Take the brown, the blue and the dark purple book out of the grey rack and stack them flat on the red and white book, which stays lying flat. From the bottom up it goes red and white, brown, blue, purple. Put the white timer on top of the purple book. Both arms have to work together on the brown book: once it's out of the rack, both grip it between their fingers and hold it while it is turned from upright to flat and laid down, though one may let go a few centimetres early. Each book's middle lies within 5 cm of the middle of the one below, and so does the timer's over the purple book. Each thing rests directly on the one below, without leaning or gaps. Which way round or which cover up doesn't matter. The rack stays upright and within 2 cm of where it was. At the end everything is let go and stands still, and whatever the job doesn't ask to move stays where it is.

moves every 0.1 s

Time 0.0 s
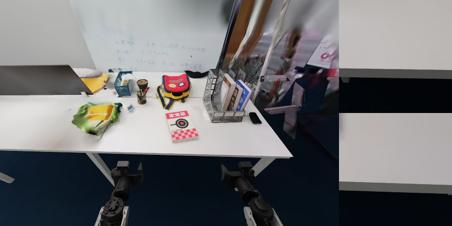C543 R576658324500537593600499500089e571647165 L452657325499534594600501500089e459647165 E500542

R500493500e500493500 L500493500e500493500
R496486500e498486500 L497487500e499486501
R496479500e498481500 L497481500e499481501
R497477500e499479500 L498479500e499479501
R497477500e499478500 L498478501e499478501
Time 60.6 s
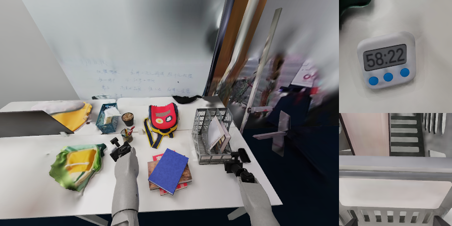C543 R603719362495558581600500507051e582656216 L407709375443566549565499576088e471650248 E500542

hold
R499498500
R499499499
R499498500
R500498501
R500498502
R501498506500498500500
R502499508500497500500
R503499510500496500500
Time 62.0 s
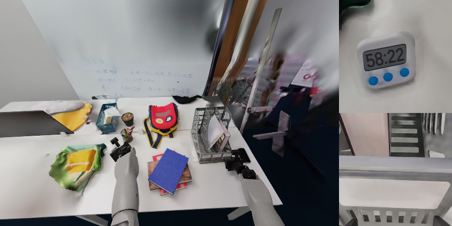C543 R604718366490558581599500512051e586656220 L407709375443566549565499576089e471650248 E500542

R499498496
R500497491
R501482481503499500500
R503469473505499500500
R502450479509500501507
R504435490512501501507
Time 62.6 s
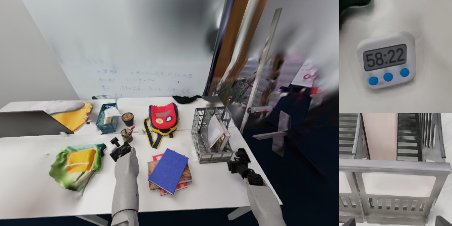C543 R604704359489550586599499513056e586656209 L407709375443566549565499576089e471650248 E500542

R494431511513500502506
R486434527513500502500
R486453529510500501500
R486471524506500501500
R493487512
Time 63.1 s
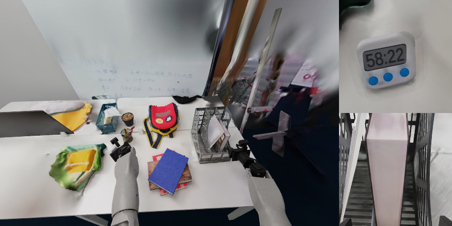C543 R600680369488535593599499513059e584656212 L407709375443566549565499576089e471650248 E500542

R499495504
hold
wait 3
R498500506499500500500
R496500513497501501500
R495500528496501501495
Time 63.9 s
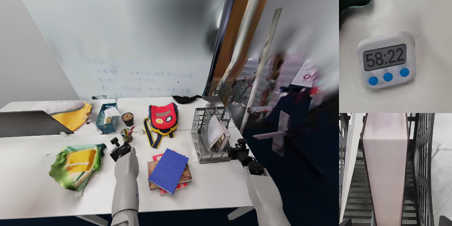C543 R600682372489539592599500511058e583656216 L407709375443566549565499576089e471650248 E500542

R492495541497501501495
R492493545
R495492541
R498495528
R499495519
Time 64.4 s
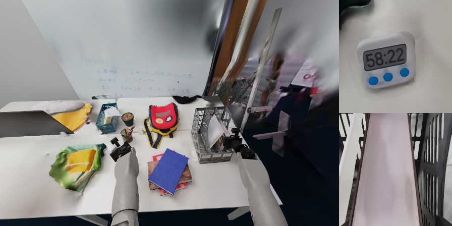C543 R598681388490540591599502511055e582654232 L407709375443566549565499576089e471650248 E500542

R499497509
R499498504
R499497502500500500460
R499498501500500499460
R500498501500500499461
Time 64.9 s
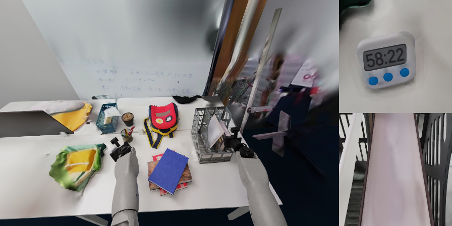C543 R597682390490541591599501511035e582654234 L407709375443566549565499576089e471650248 E500542

R500497501500500500466
R501498501500500500466
R501498501500500500466
R501498501
R500498501
R500498501
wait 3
R500491500
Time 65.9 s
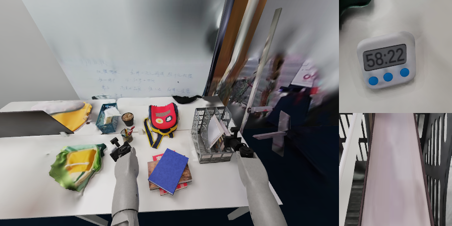C543 R597682390490541591599501511035e582654234 L407709375443566549565499576089e471650248 E500542

R501484500
R502466500
R502448501
R502432503504499500490 Le490501497
R503424505506499500490 Le488501496
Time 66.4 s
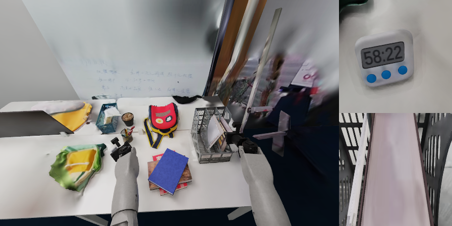C543 R597668388490546588599502510035e582654232 L409709376444567549565499576089e470650247 E500542

R507435485505499500490 L497499499
R508449464505499500490 L496499498
R509473445504500500490
R509496435
R506501431e506502431
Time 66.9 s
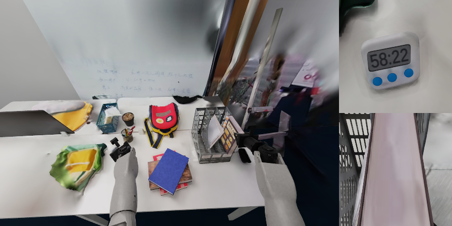C543 R601654368491544589600501509035e584656217 L407709375443567549565499576089e468650247 E500542

R504496429e505498429 Le491500498
R489490433503499510490e483498434 Le491500497
R477491433503501518490e463496436 L498499500
R455498450502503530490e437497453 L497499499
R434505467502502539490e423495469
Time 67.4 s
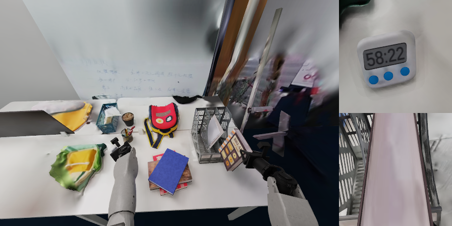C543 R599655344487543590598517506035e577655193 L408709375444567549565499576089e466651246 E500542

R422508480503502544490e418492479
R422507483503505546490e417487480
R445503488503504533490e448489482 Le496500499
R464499492503502521490e478493485 Le497499499
R460506492503501521490
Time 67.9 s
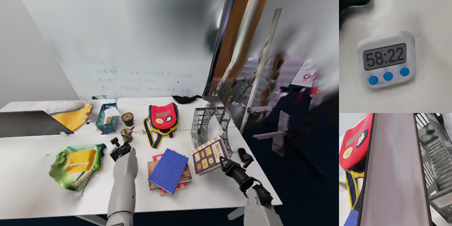C543 R570663337470532590576566502035e552652184 L407709375443567549565499576089e465651246 E500542

R477500496503502514490e492495489 Le499499500
R490495498503502509490e505497490 Le499499500
R468502494503500517490
R474497496505500515490e497495489 Le499499500
R482495497503501510490e507497489 Le499499500
